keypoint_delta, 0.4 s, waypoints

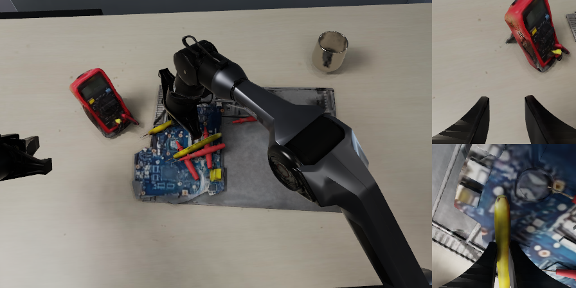R -88 690 424, -22 97 6, 44 16 -88, 9. L -327 549 290, 11 68 73, 99 0 -15, 29. Camera 715, 0 89 46, 100 0 0

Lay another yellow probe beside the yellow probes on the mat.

R513453485482491513474494527 L500500500505500500496500501
